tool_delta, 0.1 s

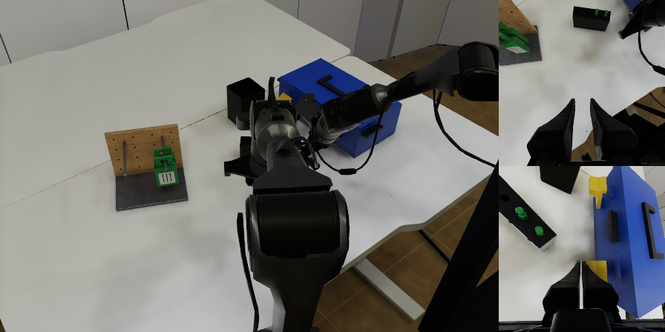R 167 742 891, -4 78 62, 70 -42 58, 0. L 27 632 630, -3 94 34, 100 0 9, 23. Camera 803, 0 68 73, 100 0 0

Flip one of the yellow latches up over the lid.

R498526499498499500500 L500500500500500500501
